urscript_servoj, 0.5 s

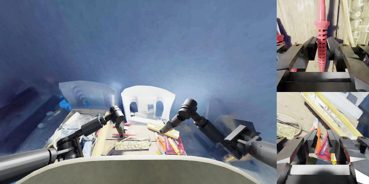R joints -56 72 49 -106 32 106 28, 459 -210 123, 21 8 -97, 34 -94 0, 21. L joints -119 -100 147 -69 -21 90 37, 487 125 28, 0 -8 -100, -100 6 0, 21. Torso joints 194. Base. Camera 115 -2 818, 78 -1 -63, -1 -100 0
servoj([-0.9689, 1.2581, 0.8579, -1.8440, 0.5671, 1.8527, 0.4842]) # right
rq_move(186) # right
servoj([-2.0773, -1.7519, 2.5612, -1.2119, -0.3685, 1.5786, 0.6407]) # left
rq_move(187) # left
set_torso([0.194])
set_base([0.000, 0.000, 0.0000])

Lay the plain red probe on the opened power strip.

rq_move(184) # right
servoj([-2.0415, -1.8316, 2.6221, -1.4289, -0.3271, 1.7958, 0.4104]) # left
rq_move(207) # left
set_base([0.000, 0.000, 0.0001])
